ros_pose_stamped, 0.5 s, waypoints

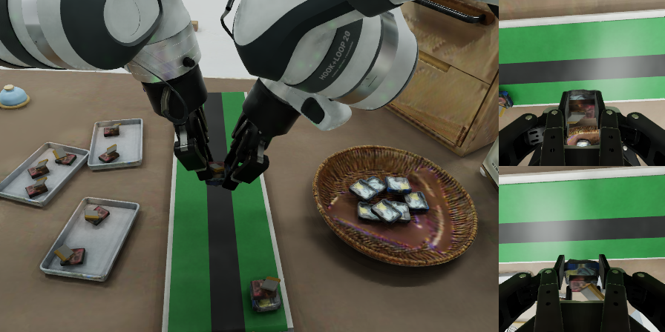R 452 -4 112, -2 43 -90, -100 -5 0, 42. L 448 34 130, 1 -23 -97, 100 4 0, 31. Camera 6 -17 516, 75 -3 -66, -1 -100 3
right_pose: {position: {x: 0.4519, y: -0.0038, z: 0.1121}, orientation: {x: -0.706, y: 0.674, z: 0.157, w: 0.152}}
right_gripper: {position: 0.0418}
left_pose: {position: {x: 0.4483, y: 0.0344, z: 0.1302}, orientation: {x: 0.690, y: 0.714, z: -0.082, w: 0.085}}
left_gripper: {position: 0.0311}

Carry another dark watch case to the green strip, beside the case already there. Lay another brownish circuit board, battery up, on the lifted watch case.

right_pose: {position: {x: 0.4503, y: -0.0053, z: 0.1110}, orientation: {x: -0.706, y: 0.674, z: 0.157, w: 0.150}}
right_gripper: {position: 0.0011}
left_pose: {position: {x: 0.4511, y: 0.0296, z: 0.1278}, orientation: {x: 0.687, y: 0.717, z: -0.081, w: 0.087}}
left_gripper: {position: 0.0048}
